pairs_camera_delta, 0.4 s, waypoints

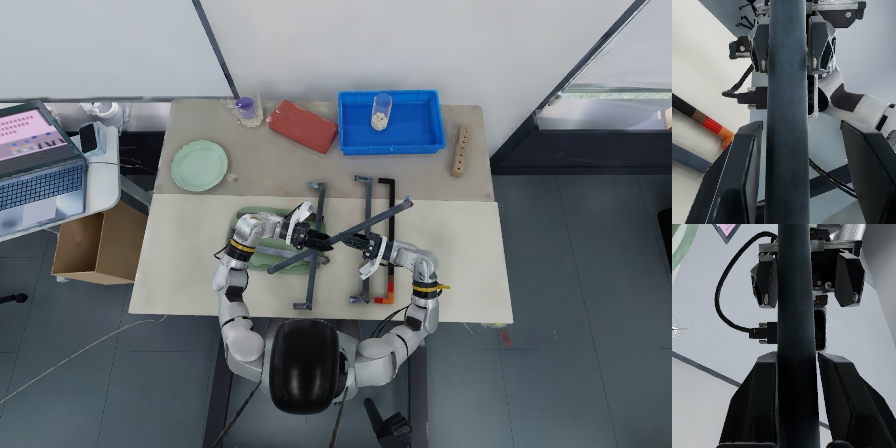R 18 31 828, -95 -30 4, -13 29 -95, 19. L -14 49 828, 96 29 2, -9 35 -93, 37. Camera 1030, 0 -30 -95

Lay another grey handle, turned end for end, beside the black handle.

R: position x=+46 y=+16 z=+18 rotation rx=-15.4 ry=-1.0 rz=+13.0 grip=-19 | L: position x=-41 y=-21 z=+6 rotation rx=+5.5 ry=-4.2 rz=-9.0 grip=+12
